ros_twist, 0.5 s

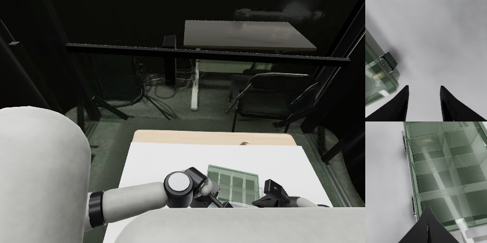R 280 -195 57, 30 69 -66, 91 -41 -1, 0. L 270 -8 78, -7 -7 -100, -72 69 0, 38. Base. Camera 63 58 685, 69 -1 -72, -1 -100 1

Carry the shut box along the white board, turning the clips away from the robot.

right_twist: {linear: {x: 0.068, y: -0.073, z: 0.025}, angular: {x: -0.20, y: 0.06, z: 0.51}}
right_gripper: {position: 0.038}
left_twist: {linear: {x: 0.008, y: 0.029, z: -0.011}, angular: {x: -0.25, y: 0.16, z: 0.78}}
left_gripper: {position: 0.039}
cmd_vel: {linear: {x: 0.000, y: 0.000}, angular: {z: 0.000}}
